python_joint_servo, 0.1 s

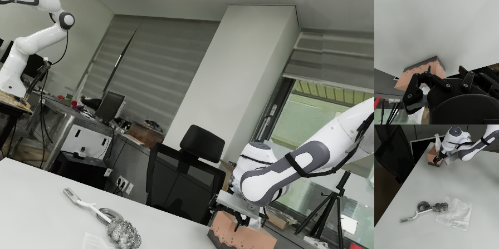R joints -12 60 8 -75 -44 153 58, 808 -112 102, 35 -26 -90, 53 84 -4, 89. Camera 60 460 314, 94 -34 7, -33 -83 44
arm.servo_j([-0.216, 1.051, 0.136, -1.311, -0.773, 2.679, 1.015])
arm.gripper.move(0.089)

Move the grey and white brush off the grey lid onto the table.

arm.servo_j([-0.235, 0.945, 0.210, -1.460, -0.775, 2.670, 0.873])
